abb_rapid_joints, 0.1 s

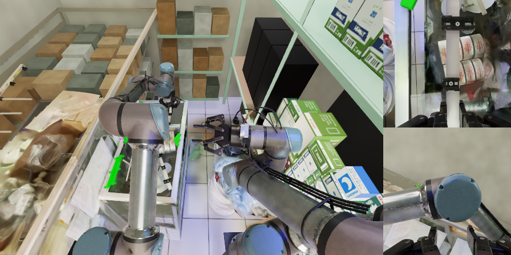R joints -71 -75 -144 26 150 142, 298 -59 400, 19 97 -12, 88 -12 45, 45. L joints -94 -141 -58 -72 90 2, 791 79 43, 0 0 -100, 8 100 0, 19. Camera -110 -31 894, 66 -2 -75, -2 -100 1
T_ROB_R: MoveAbsJ [-71.0,-75.1,-144.4,26.3,149.6,142.2], vmax, fine, tool0;
T_ROB_R: g_MoveTo 45.4;
T_ROB_L: MoveAbsJ [-93.7,-141.3,-57.5,-71.8,90.4,2.0], vmax, fine, tool0;
T_ROB_L: g_MoveTo 18.6;

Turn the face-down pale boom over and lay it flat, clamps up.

T_ROB_R: g_MoveTo 45.1;
T_ROB_L: MoveAbsJ [-93.7,-142.2,-58.3,-70.2,90.3,2.0], vmax, fine, tool0;
T_ROB_L: g_MoveTo 0.0;
